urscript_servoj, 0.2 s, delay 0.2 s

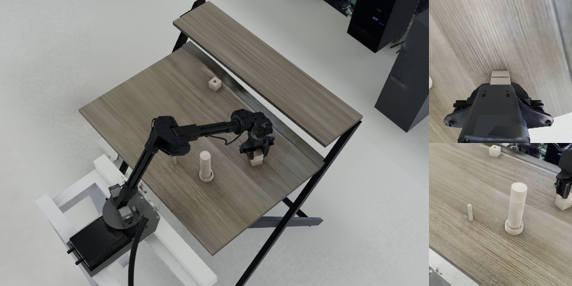R joints -13 31 -10 1 69 -80, 397 -89 50, 0 -2 -100, 92 -40 1, 29. Camera -183 -590 1283, 35 41 -84, 76 -65 -1
servoj([-0.2307, 0.5419, -0.1697, 0.0222, 1.1970, -1.3982])
rq_move(104)

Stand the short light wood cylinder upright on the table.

servoj([-0.2295, 0.5384, -0.1619, 0.0221, 1.1912, -1.3971])
rq_move(33)
